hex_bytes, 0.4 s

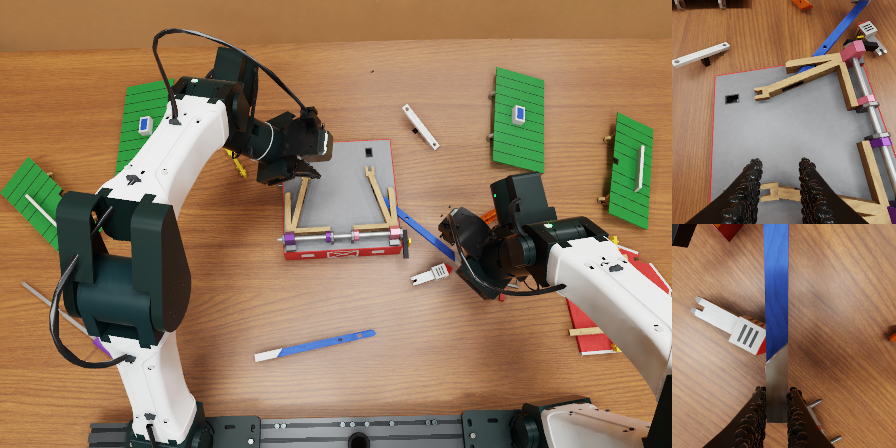R 220 729 193, -17 97 14, 68 1 74, 11. L -37 661 348, 70 71 2, -7 10 -99, 23. Camera 789, 0 94 35, 100 0 0

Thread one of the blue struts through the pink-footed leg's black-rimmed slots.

8107F780A801800804FFF800800800800800800C19
